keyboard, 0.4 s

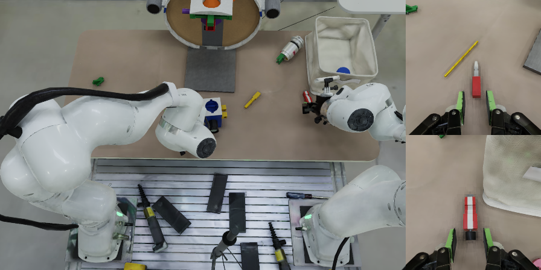R 397 1129 648, -10 77 63, 99 0 16, 40. L -134 1131 624, -40 59 70, 87 0 49, 32. Camera 1165, -1 91 42, 100 1 0

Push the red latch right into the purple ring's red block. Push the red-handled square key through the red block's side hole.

R> a1 f8 w7 L> a4 f6 w7 x1
